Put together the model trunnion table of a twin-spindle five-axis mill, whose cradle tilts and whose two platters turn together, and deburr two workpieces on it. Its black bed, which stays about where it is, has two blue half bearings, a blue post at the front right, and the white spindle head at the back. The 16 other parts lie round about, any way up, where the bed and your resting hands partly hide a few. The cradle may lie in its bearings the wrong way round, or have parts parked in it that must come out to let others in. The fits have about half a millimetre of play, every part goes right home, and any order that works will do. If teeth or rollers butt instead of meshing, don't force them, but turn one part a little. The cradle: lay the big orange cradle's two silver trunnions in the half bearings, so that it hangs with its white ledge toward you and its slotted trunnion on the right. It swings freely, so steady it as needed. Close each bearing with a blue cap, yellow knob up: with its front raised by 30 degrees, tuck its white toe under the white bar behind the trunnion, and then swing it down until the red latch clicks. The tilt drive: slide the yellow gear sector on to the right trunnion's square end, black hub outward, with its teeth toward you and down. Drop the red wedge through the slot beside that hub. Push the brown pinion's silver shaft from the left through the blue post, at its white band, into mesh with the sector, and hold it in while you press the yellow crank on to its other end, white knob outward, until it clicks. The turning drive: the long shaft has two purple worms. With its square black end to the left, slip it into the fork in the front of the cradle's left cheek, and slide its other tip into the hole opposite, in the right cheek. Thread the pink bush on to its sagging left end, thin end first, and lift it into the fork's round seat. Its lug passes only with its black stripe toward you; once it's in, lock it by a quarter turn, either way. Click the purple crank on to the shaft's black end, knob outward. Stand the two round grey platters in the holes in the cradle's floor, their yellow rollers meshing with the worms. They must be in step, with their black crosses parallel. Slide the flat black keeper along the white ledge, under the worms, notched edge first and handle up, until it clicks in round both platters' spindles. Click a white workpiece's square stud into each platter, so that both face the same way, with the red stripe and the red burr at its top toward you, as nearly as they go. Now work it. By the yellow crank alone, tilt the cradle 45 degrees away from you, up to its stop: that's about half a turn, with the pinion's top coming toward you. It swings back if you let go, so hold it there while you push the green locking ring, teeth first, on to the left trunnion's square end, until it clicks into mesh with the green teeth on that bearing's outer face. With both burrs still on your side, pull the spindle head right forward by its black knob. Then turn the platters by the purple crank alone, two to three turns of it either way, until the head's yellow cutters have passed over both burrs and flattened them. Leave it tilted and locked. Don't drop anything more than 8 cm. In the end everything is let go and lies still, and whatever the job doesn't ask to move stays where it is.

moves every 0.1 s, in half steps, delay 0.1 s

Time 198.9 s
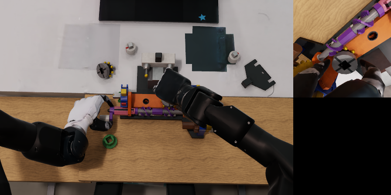C570 R518761343516598508429506570055e577711286 L477765335558581502499498600038e419687303

L500500502500500500513
L484510502
L484508502
L488506501
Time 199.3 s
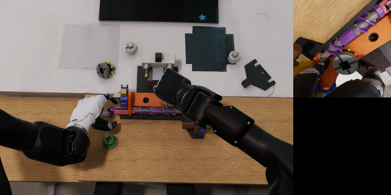C570 R518761343516598508429506570055e577711286 L479764336561580502501498600049e419687303

R498474498502500502500 L474486499
R498448496503500506500 L461466497498498504500
R523426491510508501500 L453450530523504505507
R555418491515518494500 L457446562547510506507
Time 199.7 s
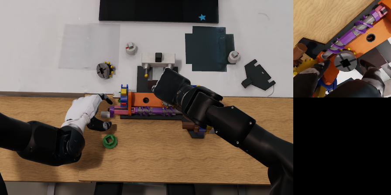C570 R517756342515598509429505571055e579710285 L476761335559581502502496600050e416685302

R591420483520526485500 L456474590567514506509
R615420482524534479500 L456500606577518507507
R620444495524534479500 L452554601573516507505e486638482
R617466514524532481500 L459590592567514508500e505678471
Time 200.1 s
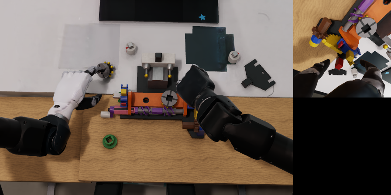C570 R534741339528594518445501583055e589704282 L470752354559574533516449584057e413690300

R617508538520534479500 L473598562535502504500
R615536555518534480500 L492584537510498503500
R615558565516534482500 L508544513e512562482
R613566569516534482500 L508514503e492536483
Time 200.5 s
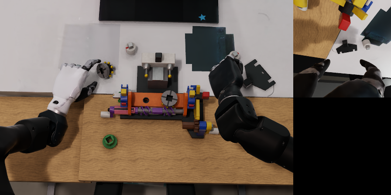C570 R556741349546585525465492593055e595703279 L467766366558566547522432570057e416713297

R567548540507520489500 L496504500
R517528510498506498500e492526497 L488506499
R492508501e496516497 L490506499
R494504501 L494504499
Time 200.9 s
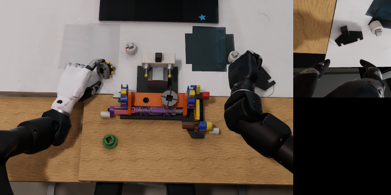C570 R568748356554581523476489596055e594708278 L468766366559565547521431570057e416716296

R498506498 L496504498
R498506498
R498504498
hold
